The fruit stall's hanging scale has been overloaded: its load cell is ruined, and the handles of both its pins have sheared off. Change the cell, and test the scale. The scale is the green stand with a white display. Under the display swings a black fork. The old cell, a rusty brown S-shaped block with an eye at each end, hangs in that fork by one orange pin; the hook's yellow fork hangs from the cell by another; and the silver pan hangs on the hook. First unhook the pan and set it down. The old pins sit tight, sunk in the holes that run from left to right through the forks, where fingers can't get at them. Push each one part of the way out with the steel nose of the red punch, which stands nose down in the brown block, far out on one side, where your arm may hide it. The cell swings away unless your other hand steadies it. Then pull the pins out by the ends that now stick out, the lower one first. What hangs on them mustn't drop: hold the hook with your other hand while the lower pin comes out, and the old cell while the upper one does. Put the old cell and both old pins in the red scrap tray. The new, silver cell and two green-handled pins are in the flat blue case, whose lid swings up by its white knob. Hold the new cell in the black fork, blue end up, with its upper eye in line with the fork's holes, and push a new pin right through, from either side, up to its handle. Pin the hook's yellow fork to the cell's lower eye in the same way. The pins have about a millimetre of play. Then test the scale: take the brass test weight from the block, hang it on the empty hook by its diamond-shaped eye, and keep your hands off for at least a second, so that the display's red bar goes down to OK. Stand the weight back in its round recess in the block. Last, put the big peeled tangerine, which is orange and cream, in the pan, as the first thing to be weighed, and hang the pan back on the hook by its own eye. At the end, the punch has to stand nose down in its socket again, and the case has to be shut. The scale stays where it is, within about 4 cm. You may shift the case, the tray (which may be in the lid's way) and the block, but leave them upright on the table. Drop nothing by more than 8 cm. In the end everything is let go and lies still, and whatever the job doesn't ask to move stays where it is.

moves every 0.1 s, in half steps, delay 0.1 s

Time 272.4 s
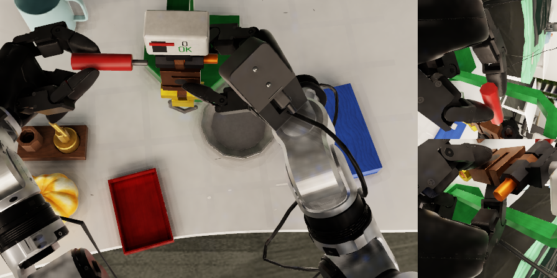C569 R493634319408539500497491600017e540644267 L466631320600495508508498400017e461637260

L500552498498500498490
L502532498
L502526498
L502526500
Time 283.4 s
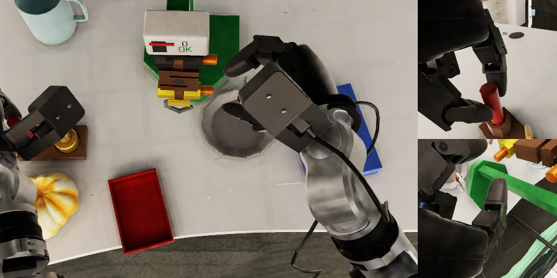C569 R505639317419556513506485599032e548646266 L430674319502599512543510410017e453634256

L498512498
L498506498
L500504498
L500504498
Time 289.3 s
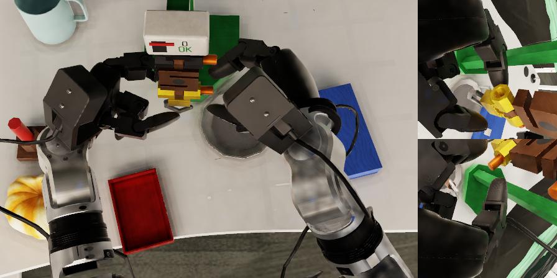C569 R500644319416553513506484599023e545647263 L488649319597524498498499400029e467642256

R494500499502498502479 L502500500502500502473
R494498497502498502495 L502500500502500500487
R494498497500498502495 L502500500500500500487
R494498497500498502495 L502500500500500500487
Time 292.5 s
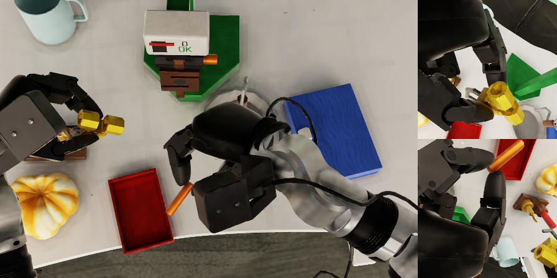C569 R490663294466587463418492556009e556643270 L463646308571570499498501400017e451638247

R449554490505470481495 L494500499
R462554496504478484495 L494500499
R472548500504486488495 L494500499
R481534503503492492495
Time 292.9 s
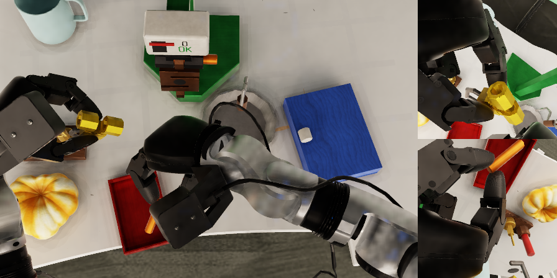C569 R482672292482590461409500541009e547641274 L462646308571570500499501400017e451638247

R487526504
R491522507
R491518507
R491514507
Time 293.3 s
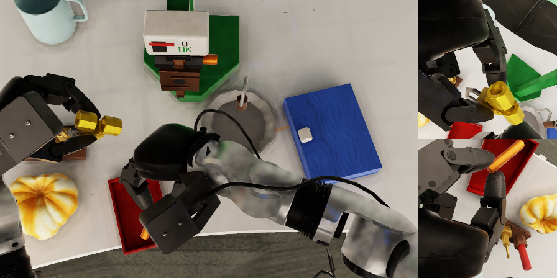C569 R480677291484590460408502540009e544640274 L462646308571570500499501400017e451638246

R493512507
R493512507
R493512507
R493510507
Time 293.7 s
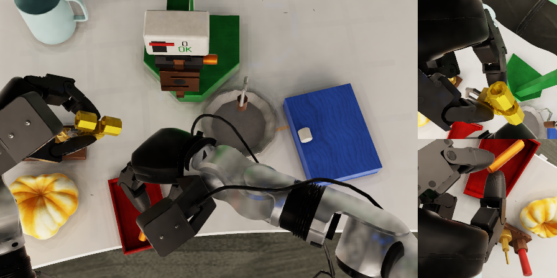C569 R479680291484591460408502540009e542641274 L462646308571570500499501400017e451638246

R495504507
R497498508
R499494508
R497494506
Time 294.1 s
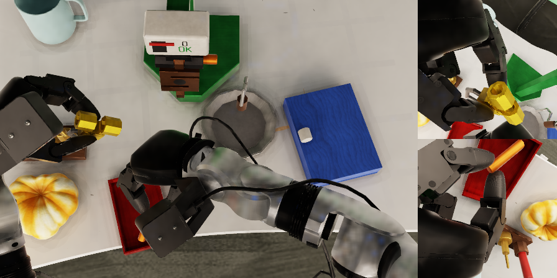C569 R479681291484591461408502540009e541640273 L462646308571570500499501400017e451638246

R497494506
R497494506
R497494506
R499496506
R499496504
hold
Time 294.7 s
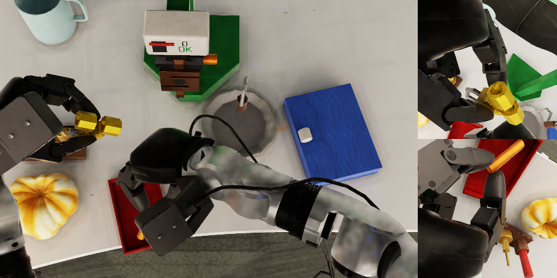C569 R479680292484591461409501540009e541640274 L462646308571570500499501400017e451638246

hold
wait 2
R502512502
R503522507502498502495
R505532509
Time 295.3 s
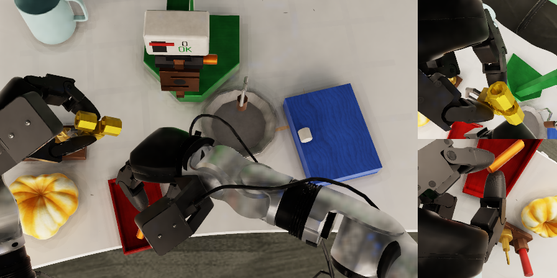C569 R479681293483591462409500540009e540640274 L462646308571570500499501400017e451638246

R505536507
R502524502500500500522
R502514498500500498522
R502506498500500500517
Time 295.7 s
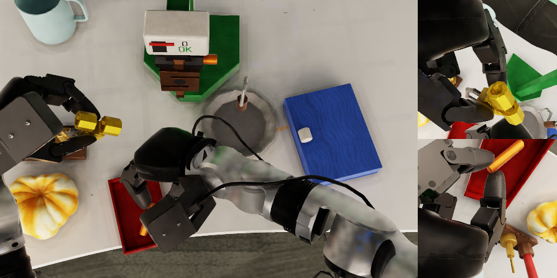C569 R479685294482591463409499540014e539640274 L462646308571570500499501400017e451638246

R503504496498500498511
R505476497498500498508
R510450498498500498507
R516426500499504504506
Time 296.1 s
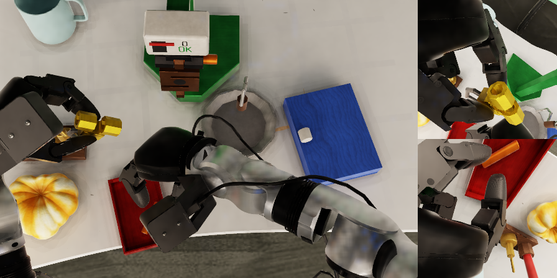C569 R480682294484591463408500540020e541640274 L462646308571570500499501400017e451638246

R520418501499508508505
R516436502499508506505
R527442506498516512505
R543444509495524517505
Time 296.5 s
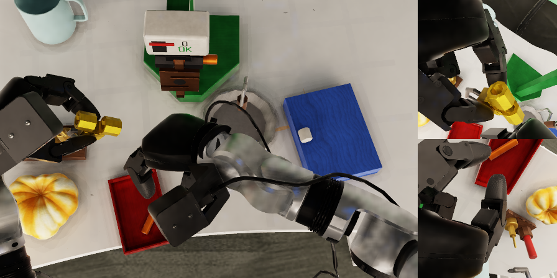C569 R483671294479590463410497544021e549641273 L462646308571570500499501400017e451638246

R543452509497524518500
R541446510499526520500 L503514507500500512490
R547444511497530522500 L506528513498500524490
R541456510497526518500 L506528513499500522490
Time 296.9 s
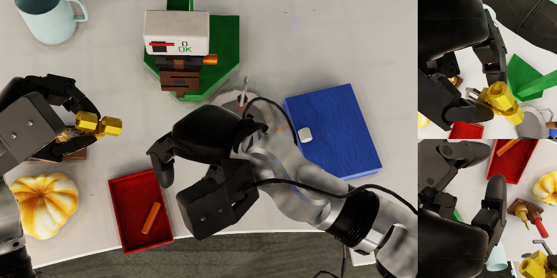C569 R492663296464587466419489558021e556643269 L462648309567574500499501400017e451638247

R541452510497526520500 L508534515500500528490
R549448510497528522500 L511540520501500535490
R545458509498524516500 L511534518502502529490
R545452511499524518500 L511538518501502531490
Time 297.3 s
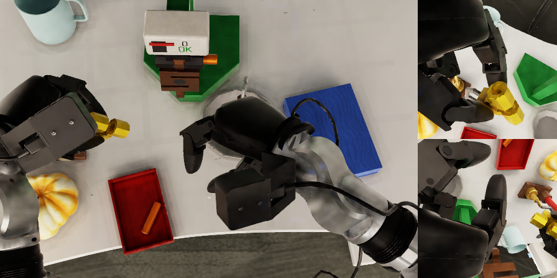C569 R499655297450582472431481570021e562645264 L463655311553585499499500400017e452639248

R549450512497528520500 L511544522501500535490
R543460509496524516500 L511534518502500529490
R538454514497526518505 L511538520501500533490
R540448518497530522505 L511544522500500536490
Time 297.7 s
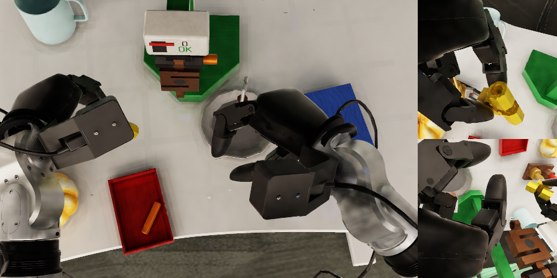C569 R506647299438576479443475578021e565645261 L464661314537593500499500400017e454639250

R540438526494536525506 L514556526499500544490
R532434531494538525505 L514558526501500547490
R523434538494538525506 L512566524501500547490
R518436541494538525506 L511574524501500545490
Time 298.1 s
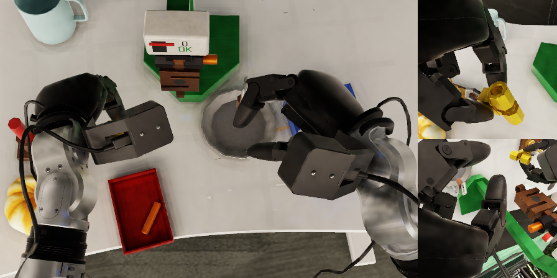C569 R510635304423564492465470589023e563645262 L467671318512599499499499400017e458640253

R517436547494540523507 L505578517501500533490
R515438547492542523506 L503580509501500518490
R511444546492542523507 L501566504501502508490
R507450546490540523506 L506552503
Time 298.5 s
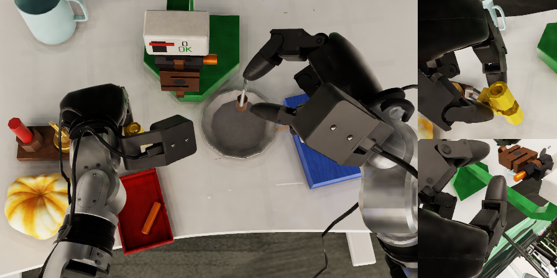C569 R511622312414550509491467594025e556643269 L466685319498600499500499400017e462640256

R480486537492528513506 L507526505
R459518530491518505506 L510510503
R465530519494510497505e452514483 L510504502500502500529
R484518510499504494505e472510486 L510502500500502500529
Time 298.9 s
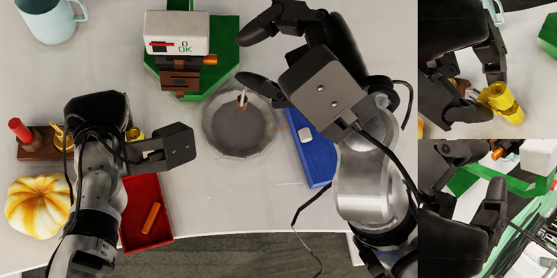C569 R506619317412543518505471596026e548642273 L466687320497600500499500400018e464640257

R499510506501502494505 L510502500498502500523
R502508502501502494505 L510500502500502498515
R500508502 L508470501500502498511
R500508500 L504442501500500500508
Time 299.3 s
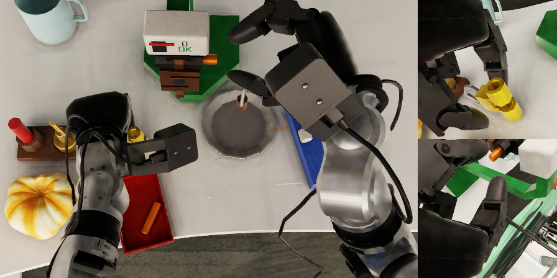C569 R506620317413545520506470595027e545642272 L467687319497600499498499400034e463640257

R498508500 L492420497502500498507
R498504500 L483416491502500498506
L479416489502500498506
L487414492503500482505
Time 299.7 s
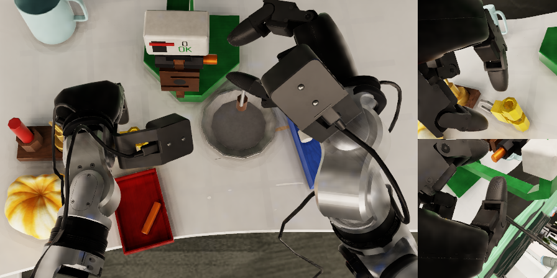C569 R506621317413546519506471595027e545642272 L465674318498600498497498400036e459640254

L493412495501498466505
L500422498501498454505
Re491504493 L506434501502500450505
Re489504492 L509440505504500450505
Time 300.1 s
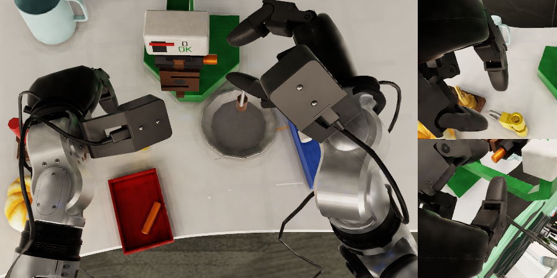C569 R506621317413546519505471595027e545643271 L465662317520598498498498400036e455638253

L507440507503500452505
R504500503 L505442507501500452505
R502502500 L505446505499500451505
L505446505499498451506
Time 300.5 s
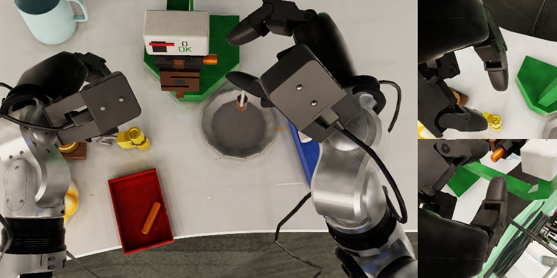C569 R506621317413546520506470595027e544643271 L467653318547588498497499400036e454636255

L505446505502498450505
L507446505500500449505
L508446503500500449505
L508446503500500449505
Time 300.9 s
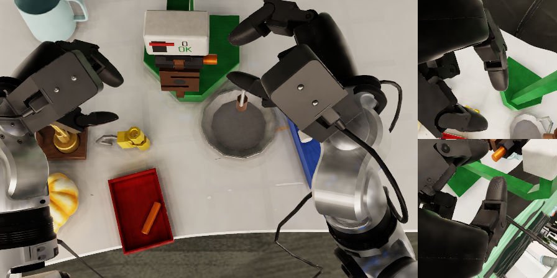C569 R506621318413546519506470595027e544643271 L468645319570572497497499400037e454635257

L510446503500500449505
Re489504492 L507446505500500449506
Re489504492 L507446505499500451506
L516450502499500451505
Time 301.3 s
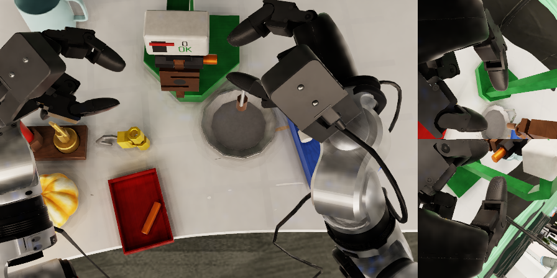C569 R506621317413545519506471595027e543643270 L470636320587549497497499400038e456635259

L522454501501500456505
L520466501501500468505
L520480501503500482505
L522490499503502492505
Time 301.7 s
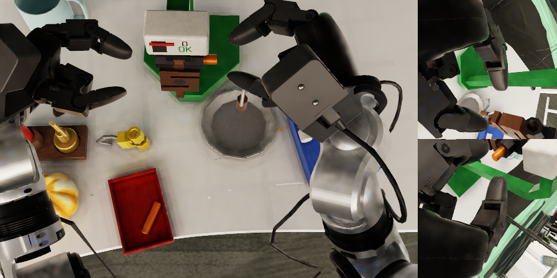C569 R506621318413546520506470595027e543643270 L474632320595530497498498400038e458635260

L524496500503502496505
L520500499500502498505
L520500499500502498505
L520500499502500500505
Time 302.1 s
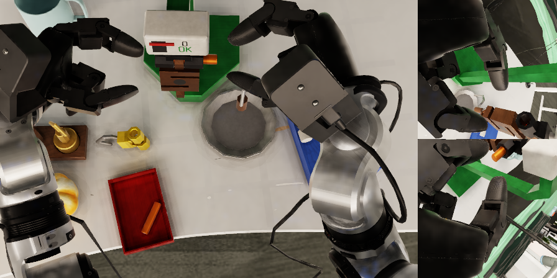C569 R506621317413546519506470595027e542643270 L477632320596528497497499400038e460636260

L520500499502500500505
L518500499500500500505
L510500498500502500505
L506500499
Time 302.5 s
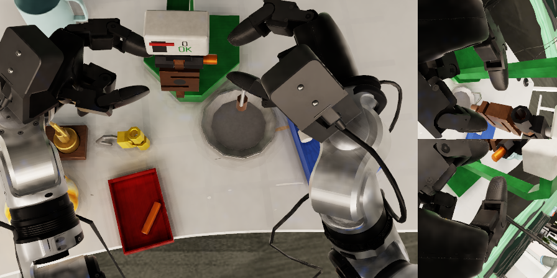C569 R506621317413546519506470595027e542643270 L480632320596527497497499400038e461637260

hold
hold
R486506502492500499500 L512504498
R473512504486500498500 L525506498500498502500
R465518507481500495500 L533508497
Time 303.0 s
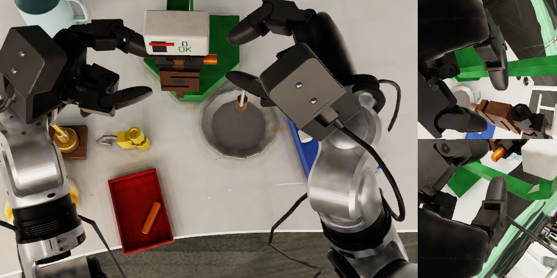C569 R504621318413547518506473596027e541642271 L482632320596527497497499400039e462638259

R463522504479500493500 L533506497
R475516504485500494471 L533506497500498502500
R488510500492500497471e481498495 L533508497
R496504499498500500480e483504489 L523504497500498500460
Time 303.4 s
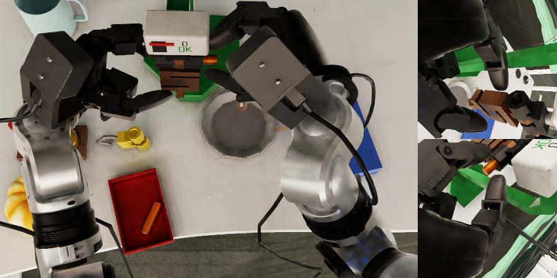C569 R499624319415551513505482598009e538640273 L487633319596527498499499400039e465640258

R500500500500500500494 L512502500502498500460
R500500500500500498494 L504500501502500502472
R500500500500500500494 L504500501502500502487
R510500500 L502500498500500502487
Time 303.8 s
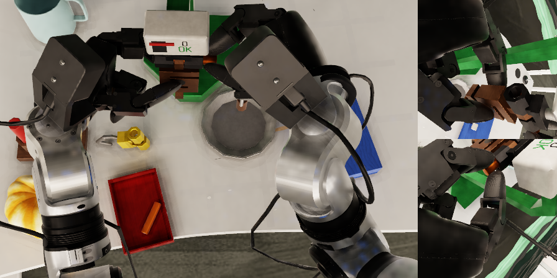C569 R500624319415551513505482598009e537641272 L488634319596527499500499400017e466641258

R520500499 L502500498500500502487
R529500498
R531500497
R533500499e511508492
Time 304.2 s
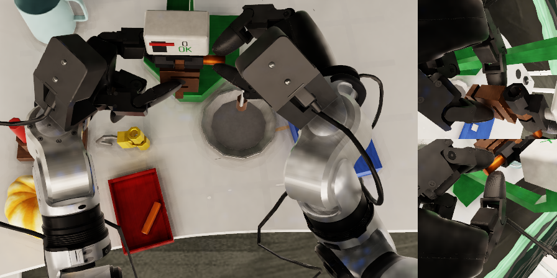C569 R503624318415551513505482598009e539641272 L488634319596528500500499400017e466641258

R533502499e510510489
R535502499
R533500499
R542504490503494496495
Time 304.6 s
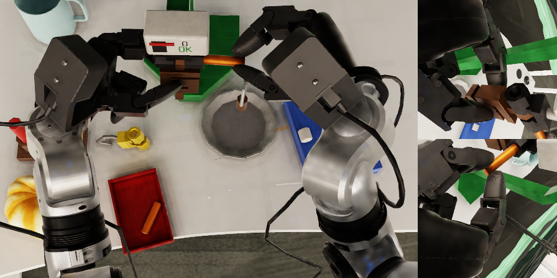C569 R509625318415551513505483598009e543643270 L488634319596528500500499400017e466641258

R551510482503488492495
R530518464506474487495 L500514502
R503522452507464483495 L500530502
R484524445507456481495 L472536498
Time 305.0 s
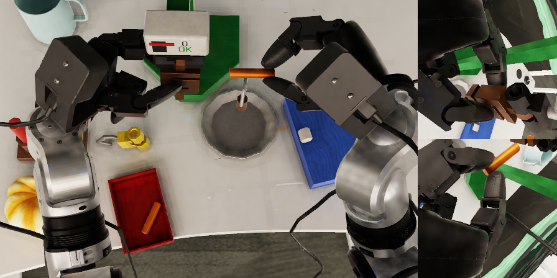C569 R515628314418557506493481598009e549645268 L488636319596528500500499400017e466641257

R482526445507456479495 L445534492
R478528446507456479495 L423524484505506507490
R478530448507458479495 L420516478512514512490
R481522463506468487495 L442508483510514512490
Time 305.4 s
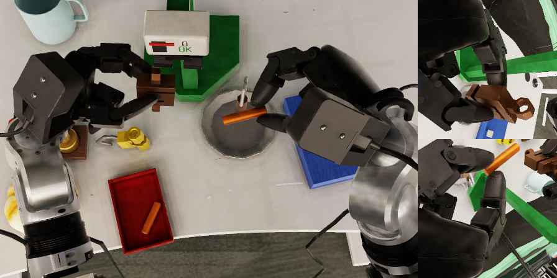C569 R512634305427568489468480592009e554647264 L478641317594534497496501400017e461640256

R477528464504468486495 L456506483514516514490
R469536463505464483495 L462506482517520521490
R457552463505460479495 L459508480520522527490
R448558468505458479495 L463510480520524527490
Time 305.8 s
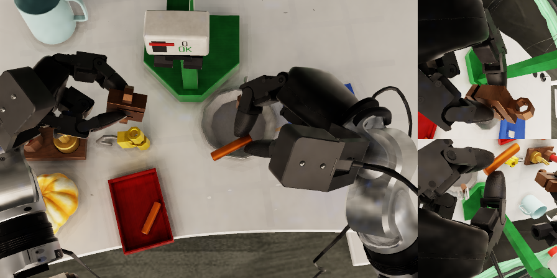C569 R508639300438575478448481583009e555648262 L470643313588547489484508402017e456637255

R463542478504470486495 L476506486513516518490
R461544480502472486495 L476508486513514518490
R454546483504470486495 L472508486513516520490
R458544485502474486495 L472506488513514520490
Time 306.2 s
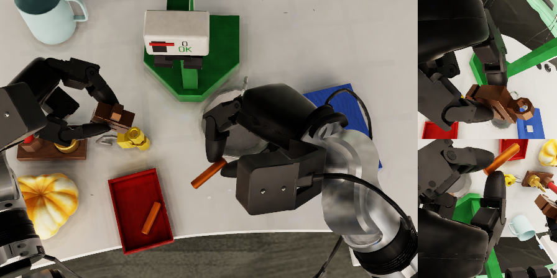C569 R501648296451582471432486572009e555647262 L466645310579559484471513405017e453634256

R454546483504472488495 L474506488511514518490
R450550482504470486495 L476508486511514518490
R456544483502472488495 L477506490510510514490
R454546481502472488495 L485502494507504507490
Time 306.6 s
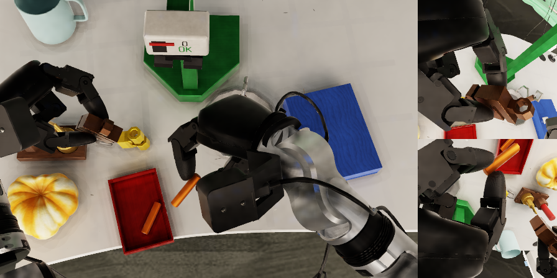C569 R493657294465587466420491559009e552646265 L463646308570569480460515410017e451632257

R448550480502470486495 L490498498
R454542483502472488495 L492496501
R460550484502478490495 L494496501
R462558486499482492495 L494496501
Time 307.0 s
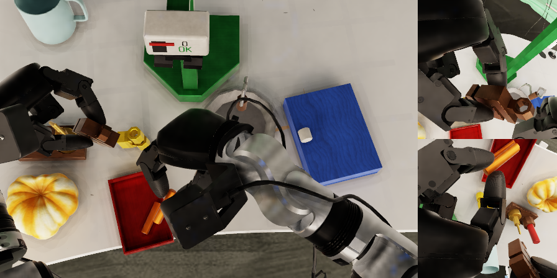C569 R486665292478591464412497547009e547645268 L463647308569570480459516410017e451631257

R464552486499484496495 L494496501
R469558491498490498495 L494496501
R473564494 L496496501
R477564494
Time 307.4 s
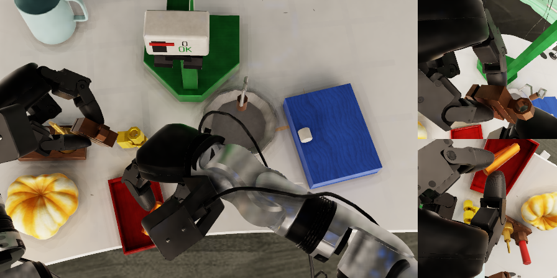C569 R481676291484592464409500540009e543644269 L462646308569570481459516410017e450631257

R486558496
R492532497497500506522
R493510495497500506522
R490494497497500506517
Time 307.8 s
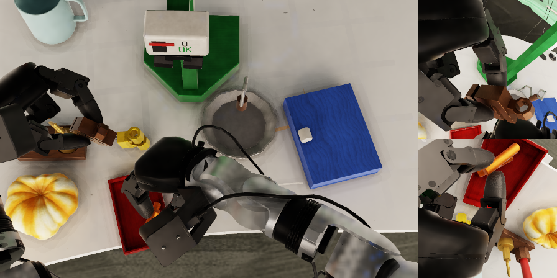C569 R480685291485592464408501540014e540644269 L462646308570569482460516410017e450631257

R490492497497500506511
R496464497497500506508
R500436498497500506506
R520422503499508504508 L503506494505506507490
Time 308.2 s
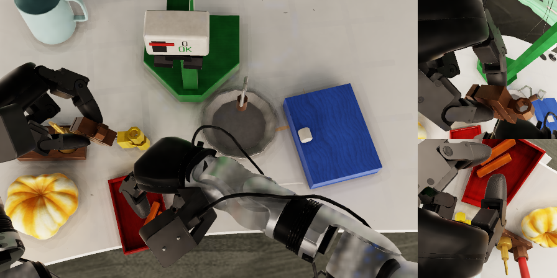C569 R480681290485592463408501539020e542644268 L462646308570569482460516410017e450631257

R537424508500516500507 L506512489510512516490
R537442510502516500506 L506514489510512516490
R548458515506520499509 L508516487511516522490
R564474518507526495509 L508516487512518524490
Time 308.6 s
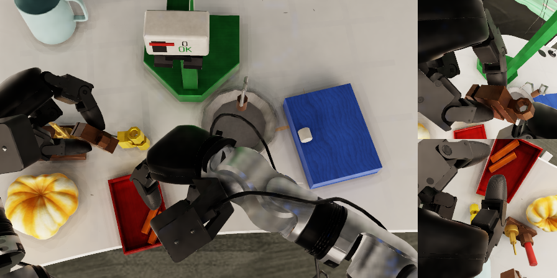C569 R487671290483592464411501545023e548646266 L462648306564574482454518413017e450632256

R570480519507528495508 L508518485512518524490
R568478518509530495511 L508518485512518524490
R574478521509530495510 L511518483512518524490
R572480521509530493508 L508516485512518524490
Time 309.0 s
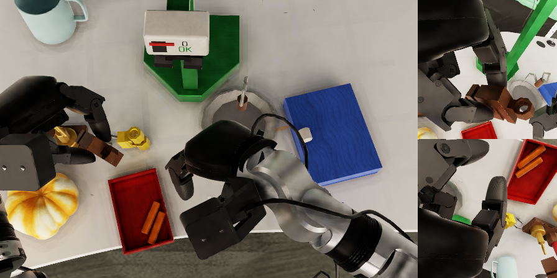C569 R500670292483594470420504559029e556647263 L464651304552583482444517419017e450633255

R574480521509530493510 L508518485514520524490
R576482522509532493509 L508518485514520526490
R574482521509530493508 L508518485512518524490
R570484529511532494508 L511520483514520526490
